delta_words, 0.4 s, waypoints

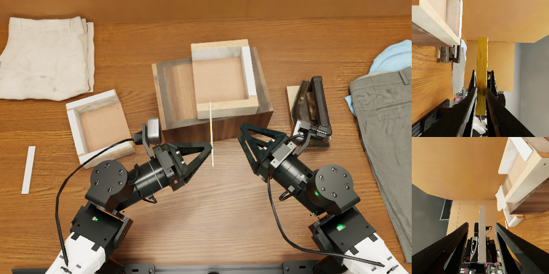R 72 619 235, -71 2 70, 2 100 -2, 47. L -6 622 206, 88 2 48, 1 -100 2, 17. Camera 907, -1 94 35, 100 1 0

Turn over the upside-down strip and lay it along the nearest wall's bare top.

R left 2 up 3 away 1 tipaway 0 close 1 L up 3 away 1 tipaway 0 close 8
